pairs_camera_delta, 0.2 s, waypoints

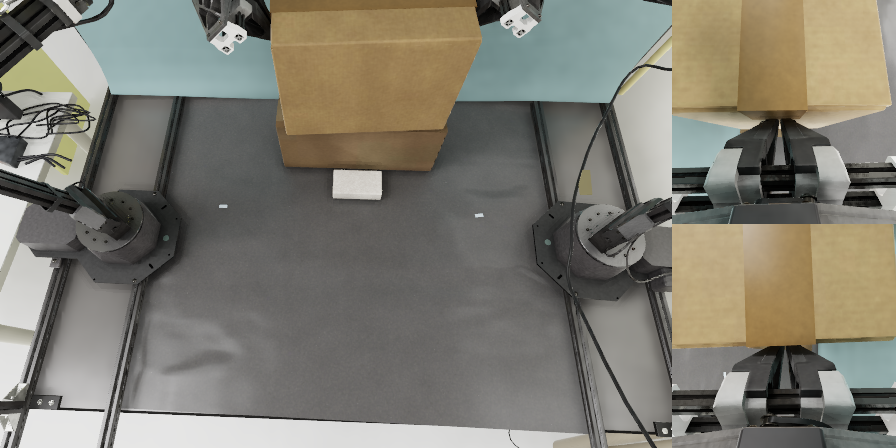R 209 -323 644, -58 31 75, -3 -93 35, 0. L -103 -303 634, 66 23 71, 6 93 -36, 0. Camera 806, 0 -37 -93

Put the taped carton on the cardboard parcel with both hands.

R: position x=-14 y=+17 z=-5 rotation rx=-0.8 ry=-2.9 rz=-1.0 | L: position x=+8 y=+11 z=+1 rotation rx=-0.8 ry=+2.2 rz=+0.1
